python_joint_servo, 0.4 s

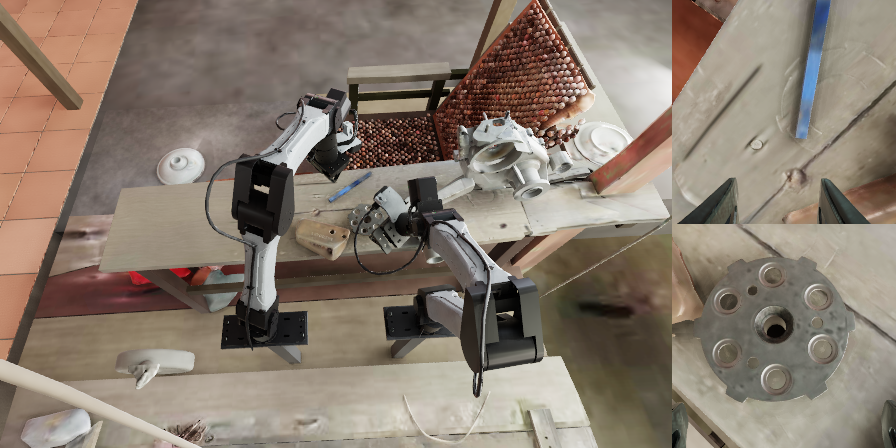R joints 6 61 29 -28 -21 -32, 237 -116 65, 42 40 -81, 69 -73 0, 98. L joints -25 119 106 -73 0 24, 379 24 107, 6 -3 -100, -75 -66 -3, 40. Camera -175 14 876, 46 0 -89, -5 -100 -2
right.servo_j([0.107, 1.063, 0.498, -0.490, -0.359, -0.553])
right.gripper.move(0.098)
left.servo_j([-0.437, 2.084, 1.856, -1.273, -0.002, 0.413])
left.gripper.move(0.040)

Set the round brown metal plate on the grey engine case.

right.servo_j([0.113, 1.055, 0.489, -0.465, -0.376, -0.546])
left.servo_j([-0.470, 2.195, 1.959, -1.334, 0.000, 0.458])
